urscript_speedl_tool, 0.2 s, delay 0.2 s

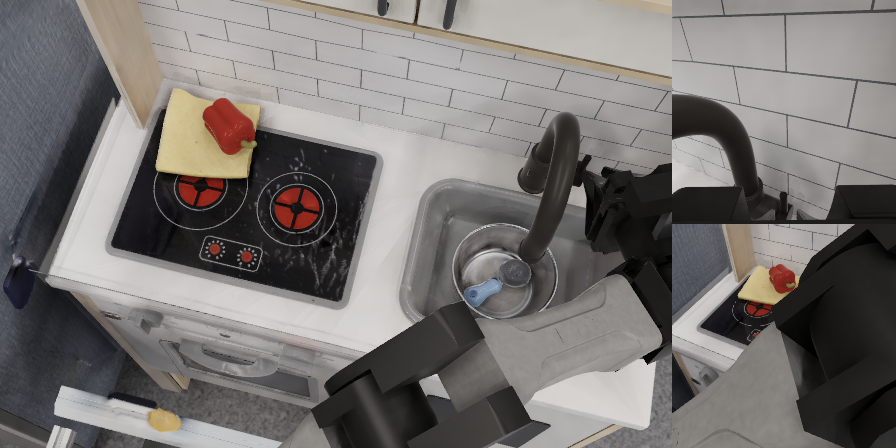R 275 796 376, -20 19 96, 98 2 19, 19. Camera 937, 0 93 38, 100 0 0

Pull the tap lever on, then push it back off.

speedl(in_tool([0.000, 0.001, -0.002, 0.00, 0.00, 0.00]), a=5)
rq_move(191)
